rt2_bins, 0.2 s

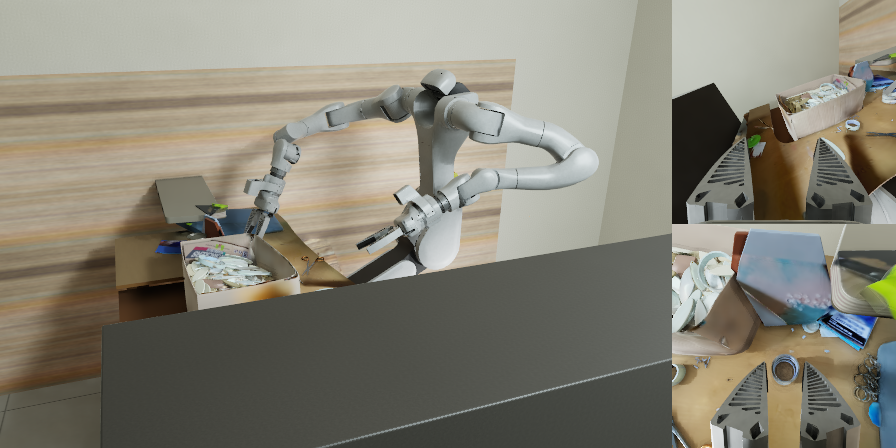R 577 -245 62, 44 12 -89, 26 -97 0, 65. L 352 260 194, 91 -1 -42, -15 -95 -29, 118. Camera 955 1686 830, -32 -88 -34, -94 34 0

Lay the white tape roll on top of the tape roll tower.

0 127 128 132 128 128 128 115 128 128 128 128 128 128 3
